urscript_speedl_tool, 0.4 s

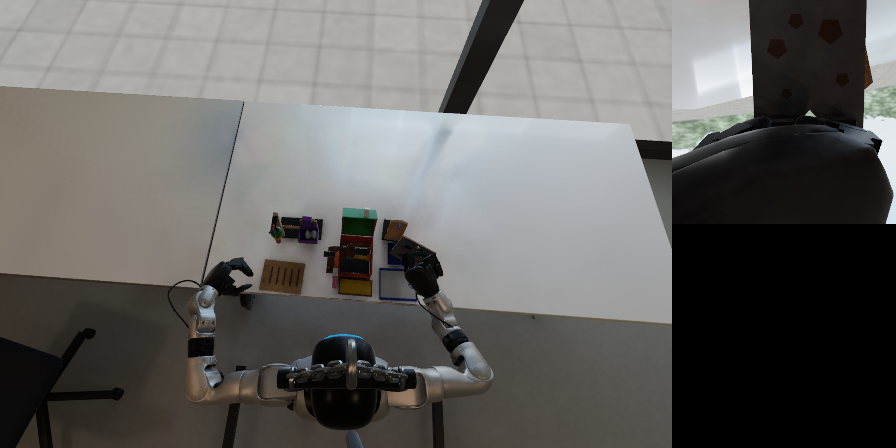R 261 941 313, 32 44 84, -89 -16 42, 19, tips -29 69 133, -27 92 125, -56 38 53. L -243 953 240, 87 49 0, -1 1 100, 21, tips 29 68 127, 29 96 124, 58 42 50. Camera 1137, 0 92 40, 100 0 0

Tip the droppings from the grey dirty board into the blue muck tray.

speedl(in_tool([-0.006, 0.113, 0.070, -0.27, -0.26, -0.35]), a=5) # right
rq_move(255) # right
set_thumb([0.000, 0.000, 0.000]) # right
set_index([0.000, 0.000, 0.000]) # right
set_middle([0.000, 0.000, 0.000]) # right
speedl(in_tool([0.000, 0.000, 0.000, 0.00, 0.00, 0.00]), a=5) # left
rq_move(185) # left
set_thumb([0.000, 0.000, 0.000]) # left
set_index([0.000, 0.000, 0.000]) # left
set_middle([0.000, 0.000, 0.000]) # left
